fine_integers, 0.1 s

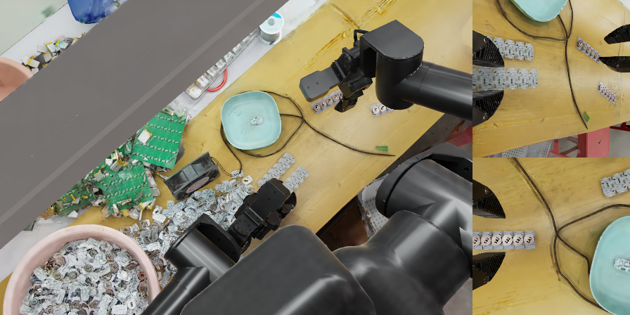R 269 -468 61, 5 3 -100, 96 -27 4, 43. L 189 -217 48, 4 -71 -70, -100 -6 1, 29. Camera 119 -2 1168, 18 -17 -97, -68 -73 0
26940,-46793,6146,24977,18911,907,4338,18861,-21670,4844,18117,-17048,7549,2943

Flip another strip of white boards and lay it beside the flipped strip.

27553,-47652,5713,25035,19117,-17,4380,18996,-21560,4650,18166,-17176,7503,2292
